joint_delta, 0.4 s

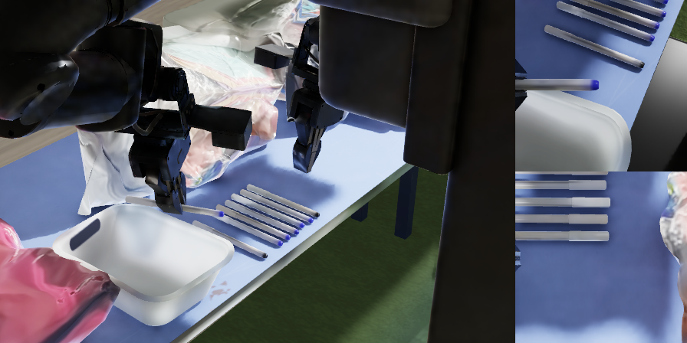R joints -7 -52 64 -128 -107 19 -67, 164 -90 66, 9 20 -97, 1 -98 -20, 0. L joints -27 77 -80 -137 -48 1 -54, 196 183 112, 6 -24 -97, -37 90 -24, 8. Camera -499 881 724, 53 -68 -50, -79 -62 0

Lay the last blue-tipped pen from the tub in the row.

L527336526563439438359492
